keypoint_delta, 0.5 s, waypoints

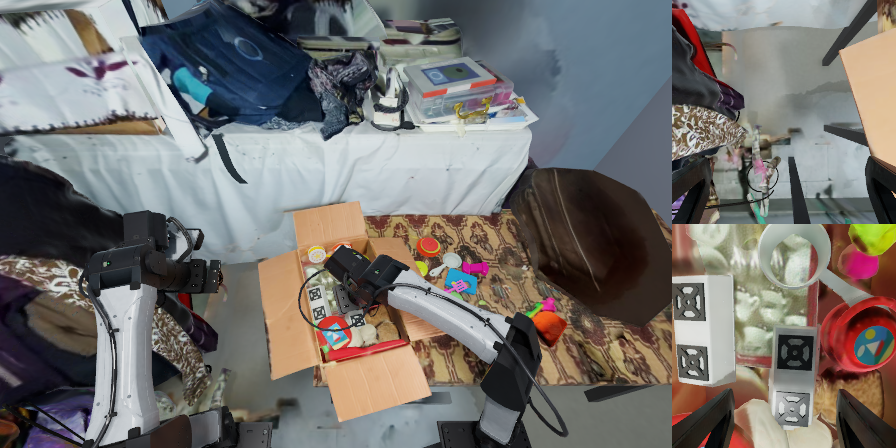R 41 717 357, -12 93 34, 96 3 29, 64. L -314 588 341, 0 89 45, 100 0 0, 98. Camera 882, 0 76 65, 100 0 0

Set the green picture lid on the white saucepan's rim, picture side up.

R594435506481502479513501508 L500500500
